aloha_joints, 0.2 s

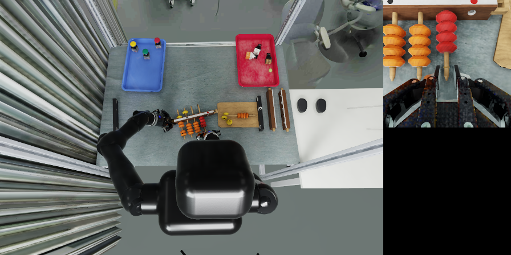R joints -10 -4 42 -98 80 29 69, 357 -47 19, 48 13 -87, 25 -97 0, 25. L joints -56 31 -94 -61 -42 -32 -6, 420 143 15, 17 -60 -78, 96 26 0, 21. Camera 8 14 1247, 30 2 -96, 1 -100 -2
[-0.974, 0.542, -1.644, -1.067, -0.738, -0.567, -0.109, 0.24, -0.167, -0.073, 0.741, -1.705, 1.396, 0.514, 1.196, 0.28]

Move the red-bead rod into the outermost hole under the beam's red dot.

[-0.974, 0.542, -1.644, -1.067, -0.738, -0.567, -0.109, 0.00, -0.164, -0.075, 0.743, -1.706, 1.399, 0.515, 1.186, 0.00]
